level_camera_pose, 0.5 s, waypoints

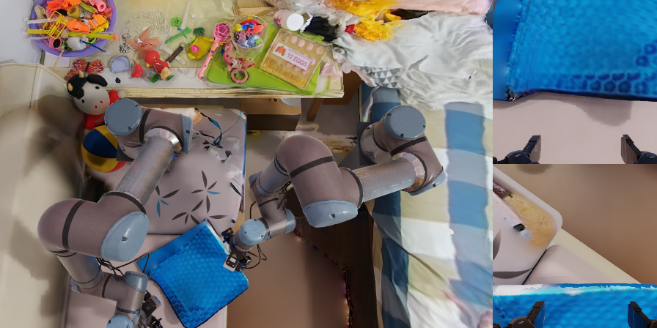R -54 1536 66, -25 95 -17, 55 0 -83, 88. L -348 1534 -145, 6 100 6, 66 0 -75, 87. Camera 2004, 0 97 26, 100 0 0
R486884266475595483555500417088 L413883214506600506566500425087

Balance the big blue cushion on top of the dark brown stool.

R486890266475595483555500416088 L413889214507600507566501425087
